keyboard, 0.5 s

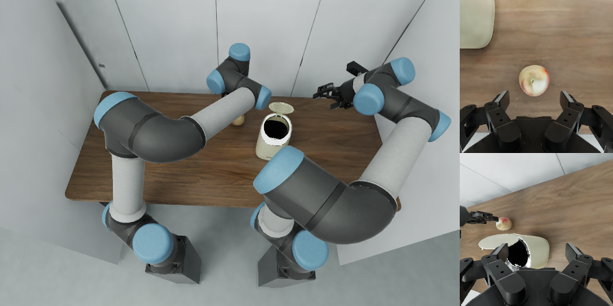R 358 740 645, -44 84 33, 87 48 -7, 85. L 43 897 758, 1 100 0, -100 1 3, 77. Camera 1010, 1 87 50, 100 -1 0

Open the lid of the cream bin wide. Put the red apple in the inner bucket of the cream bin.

L> d1 f49 s6 x1
